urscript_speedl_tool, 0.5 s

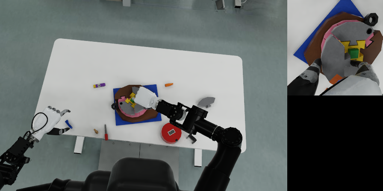R 10 1108 365, -11 99 10, -76 -15 63, 54, tips 18 118 190, 20 187 204, -4 127 155, -24 136 149, -45 144 144. L -331 1042 259, 66 72 20, 9 -35 93, 67, tips 1 92 201, 0 189 213, 23 124 157, 41 135 149, 59 146 140. Camera 1223, 2 94 34, 100 -2 0

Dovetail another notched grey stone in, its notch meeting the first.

speedl(in_tool([-0.001, -0.006, 0.046, 0.00, 0.00, 0.00]), a=5) # right
rq_move(228) # right
set_thumb([0.000, 0.000, 0.000]) # right
set_index([0.000, 0.000, 0.000]) # right
set_middle([0.000, 0.000, 0.000]) # right
set_ring([0.000, 0.000, 0.000]) # right
set_little([0.000, 0.000, 0.000]) # right
speedl(in_tool([0.000, 0.000, 0.000, 0.00, 0.00, 0.00]), a=5) # left
rq_move(68) # left
set_thumb([0.000, 0.000, 0.000]) # left
set_index([0.000, 0.000, 0.000]) # left
set_middle([0.000, 0.000, 0.000]) # left
set_ring([0.000, 0.000, 0.000]) # left
set_little([0.000, 0.000, 0.000]) # left
